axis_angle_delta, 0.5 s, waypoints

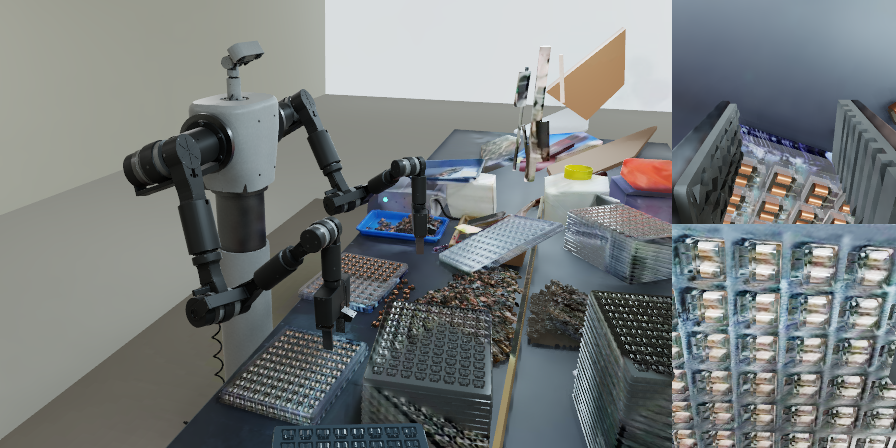R 490 -439 97, 4 -1 -100, 0 -100 1, 80. L 566 181 102, 7 -6 -100, 27 -96 7, 33. Camera 945 -1677 874, -32 88 -34, 94 34 0

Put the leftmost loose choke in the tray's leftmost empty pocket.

left position: -3.4 -7.8 -3.5; rotation: 0.16 0.34 0.93 13.4; gripper: 3.1
